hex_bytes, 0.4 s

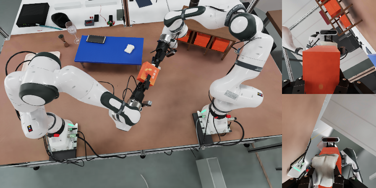R 71 869 615, -37 17 -91, 47 -81 -34, 37. L 18 861 530, 41 -10 91, -48 82 31, 50. Camera 1136, -2 90 43, 100 2 0

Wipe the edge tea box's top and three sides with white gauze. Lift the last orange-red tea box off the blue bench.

8717FF8077F7803804FFD8048057FE8087F57FEE1A
